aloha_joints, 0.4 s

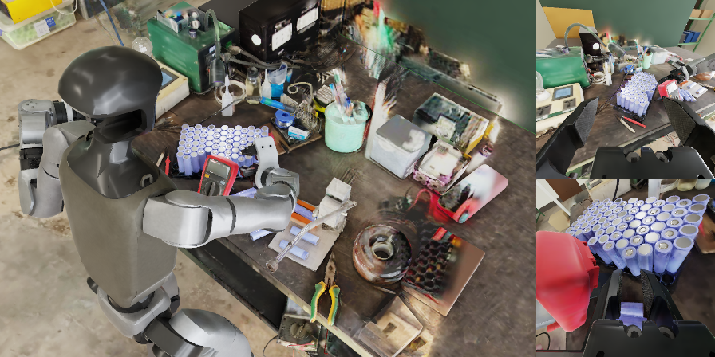R joints -68 -25 92 47 82 -3 38, 324 42 56, 16 85 -50, 90 -34 -27, 21. L joints 16 18 74 -38 -21 45 -82, 166 279 216, 90 -36 -25, -36 -93 3, 82. Camera -266 -571 1030, 47 44 -76, 68 -74 0
[0.274, 0.311, 1.287, -0.659, -0.372, 0.783, -1.438, 1.00, -1.195, -0.436, 1.610, 0.819, 1.427, -0.054, 0.657, 0.26]

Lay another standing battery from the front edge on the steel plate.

[0.274, 0.311, 1.287, -0.659, -0.372, 0.783, -1.438, 1.00, -1.198, -0.431, 1.603, 0.837, 1.432, -0.055, 0.673, 0.25]
